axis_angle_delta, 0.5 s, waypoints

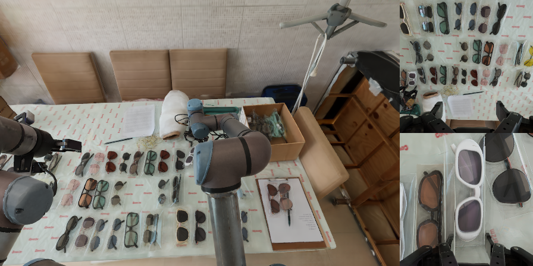R 700 -61 15, -1 0 -100, 36 93 -1, 53. L 365 361 439, 48 -2 -87, -1 100 -3, 88. Camera -70 -62 989, 66 -2 -75, -4 -100 -1

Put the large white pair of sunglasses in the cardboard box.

right position: -4.6 1.8 0.2; rotation: 0.11 -0.98 -0.18 0.3; gripper: 4.9
